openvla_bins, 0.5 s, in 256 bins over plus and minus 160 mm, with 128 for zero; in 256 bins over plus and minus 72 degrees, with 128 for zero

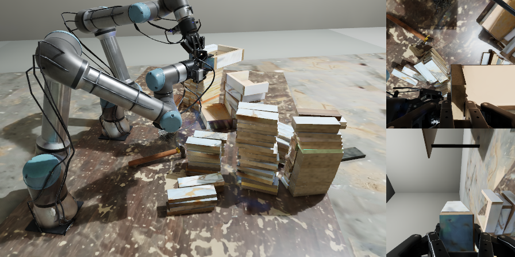R 74 -285 1199, 70 -36 62, -1 86 51, 55. L 27 -312 1230, 35 92 14, 69 -36 62, 19. Camera 819, 0 -86 -51

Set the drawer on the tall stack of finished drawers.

128 128 128 128 128 128 239 128 128 128 128 128 128 1
